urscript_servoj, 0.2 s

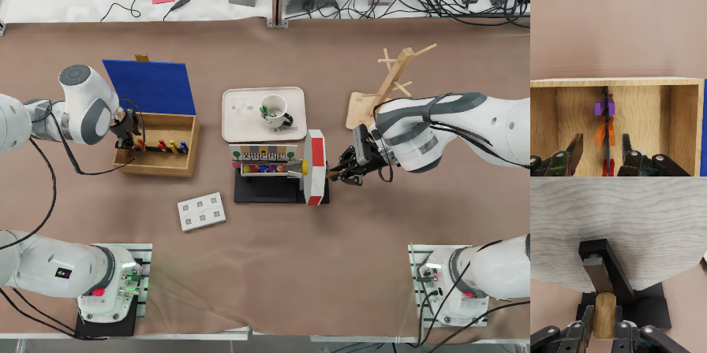R joints 13 3 24 -153 89 143 -129, 289 -180 98, -14 68 -72, 98 -1 -19, 22. L joints -13 -3 5 -154 -1 152 -94, 412 469 99, 0 1 -100, 100 -7 0, 42. Camera -43 27 1046, 32 1 -95, 0 -100 -1
servoj([0.2258, 0.0577, 0.4211, -2.6650, 1.5480, 2.5009, -2.2518]) # right
rq_move(188) # right
servoj([-0.2212, -0.0438, 0.0934, -2.6837, -0.0090, 2.6537, -1.6335]) # left
rq_move(131) # left

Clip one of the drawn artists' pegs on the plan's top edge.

servoj([0.2267, 0.0506, 0.4220, -2.6718, 1.5505, 2.5046, -2.2531]) # right
rq_move(254) # right
servoj([-0.2224, -0.0121, 0.0929, -2.6792, -0.0262, 2.6776, -1.6232]) # left
